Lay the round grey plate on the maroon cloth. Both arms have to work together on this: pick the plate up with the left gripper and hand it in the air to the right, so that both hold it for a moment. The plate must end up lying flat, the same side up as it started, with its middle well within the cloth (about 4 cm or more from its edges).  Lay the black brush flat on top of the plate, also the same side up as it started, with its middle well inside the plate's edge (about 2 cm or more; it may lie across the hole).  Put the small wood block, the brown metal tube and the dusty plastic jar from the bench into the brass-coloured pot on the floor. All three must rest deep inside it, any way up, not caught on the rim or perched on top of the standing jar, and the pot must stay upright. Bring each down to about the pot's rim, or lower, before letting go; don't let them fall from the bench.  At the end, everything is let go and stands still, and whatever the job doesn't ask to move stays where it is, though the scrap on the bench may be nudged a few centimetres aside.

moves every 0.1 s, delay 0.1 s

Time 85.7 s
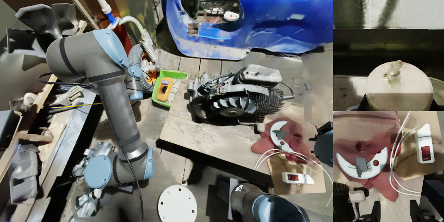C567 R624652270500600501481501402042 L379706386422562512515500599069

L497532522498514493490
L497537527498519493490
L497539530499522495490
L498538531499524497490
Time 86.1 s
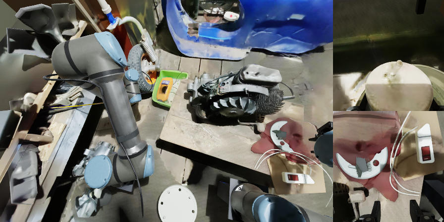C567 R624652270500600501481501402042 L378717394431568524534500594069

L499534530500525499490
L499528526501524500490
L499522521502521502490
L500515516501517503490
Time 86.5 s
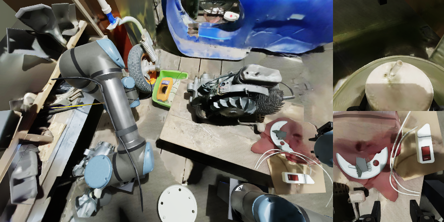C567 R624652270500600501481501402042 L378729405443569545561499579069

L501509509501511503490
L500504504500505501490
L500503500
hold
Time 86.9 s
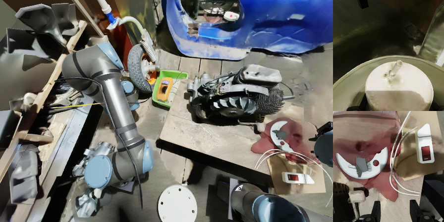C567 R624652270500600501481501402042 L378732408447567552570500571069

hold
hold
L499500500500500500518
L499500500500500500518
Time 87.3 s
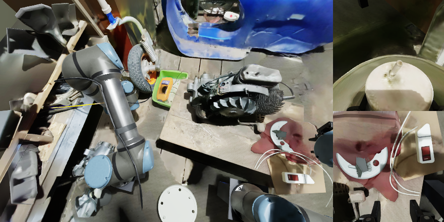C567 R624652270500600501481501402042 L378732408447567552570500571069

L499500500500500500518
L500500500500500500512
L501494495500497500500
L502488491501493501500
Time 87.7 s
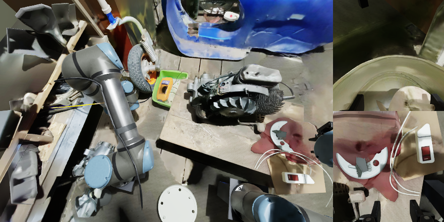C567 R624652270500600501481501402042 L378732408447567552570500571087

L503477483501487501500
L504470479501484502500
L505463473501481501500
L505462472501480502500
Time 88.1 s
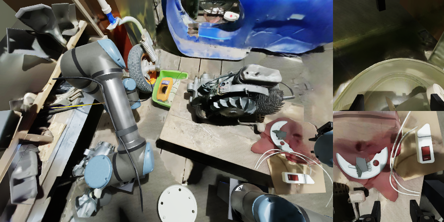C567 R624652270500600501481501402042 L378724402438566543557500582087

L505462470501479501500
L504462470501479501500
L509456472500483499500
L513451474499486497500
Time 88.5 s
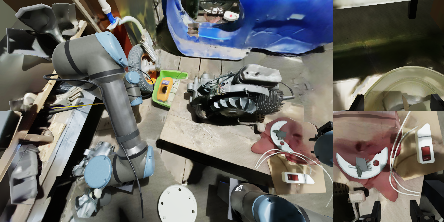C567 R624652270500600501481501402042 L380710391428565526534500594087

L521446483498494494500
L524446490498500493500
L529445497497506491500
L529446498497508491500
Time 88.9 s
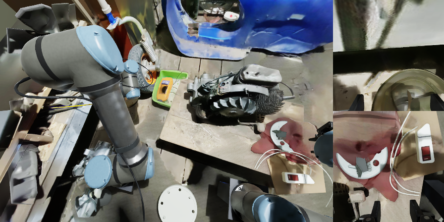C567 R624652270500600501481501402042 L387691385431570519528500596087

L530447499497509491500
L529448499498509491500
L525456499498507492500
L520463500498505494500
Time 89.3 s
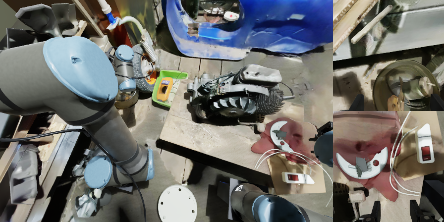C567 R624652270500600501481501402042 L398672384442578523538500593087

L511480500499503497500
L505491500
hold
hold
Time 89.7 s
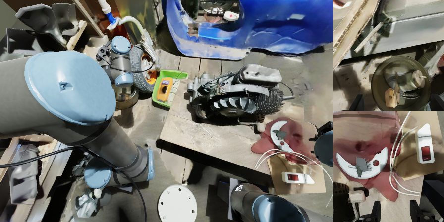C567 R624652270500600501481501402042 L402665385447581525541499591087

hold
hold
hold
hold
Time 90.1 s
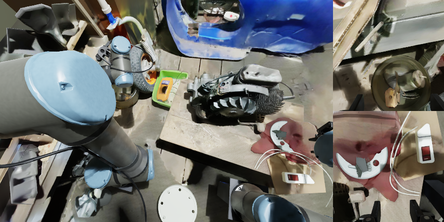C567 R624652270500600501481501402042 L402665384447581525541499591087

hold
hold
hold
hold
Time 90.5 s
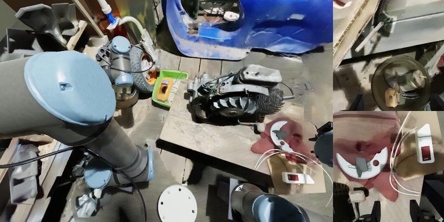C567 R624652270500600501481501402042 L402665384447581525541499591087

hold
hold
hold
hold
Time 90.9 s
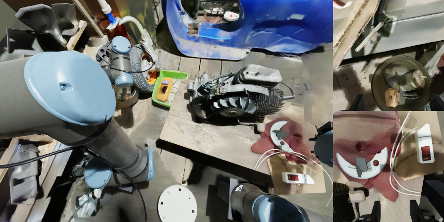C567 R624652270500600501481501402042 L402665384447581525541499591087

done
